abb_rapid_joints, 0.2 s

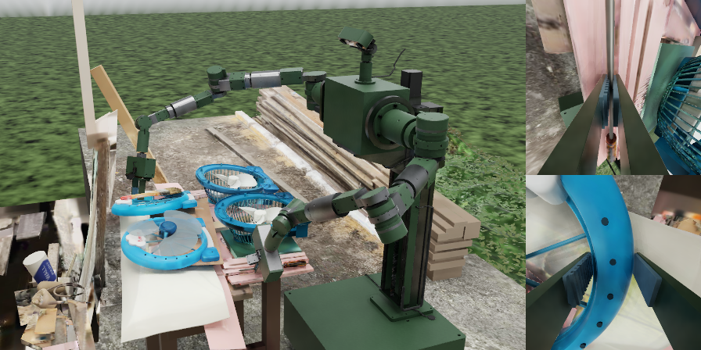R joints -6 63 -19 -35 121 61 -18, 714 -409 42, 21 27 -94, 34 -92 -19, 45. L joints 2 50 29 -109 -100 27 -54, 432 175 -10, 1 -61 -79, -2 -79 61, 4. Camera 935 1619 855, -32 -88 -34, -94 34 0
T_ROB_R: MoveAbsJ [-5.7,63.4,-19.0,-34.8,121.4,60.6,-17.8], vmax, fine, tool0;
T_ROB_R: g_MoveTo 45.2;
T_ROB_L: MoveAbsJ [2.0,49.9,29.1,-108.8,-100.3,27.3,-53.8], vmax, fine, tool0;
T_ROB_L: g_MoveTo 4.2;

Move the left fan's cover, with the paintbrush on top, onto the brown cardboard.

T_ROB_R: MoveAbsJ [-5.8,63.6,-18.9,-34.2,121.5,61.1,-18.4], vmax, fine, tool0;
T_ROB_R: g_MoveTo 0.0;
T_ROB_L: MoveAbsJ [2.1,49.8,28.8,-108.7,-100.4,27.2,-53.1], vmax, fine, tool0;
T_ROB_L: g_MoveTo 0.0;
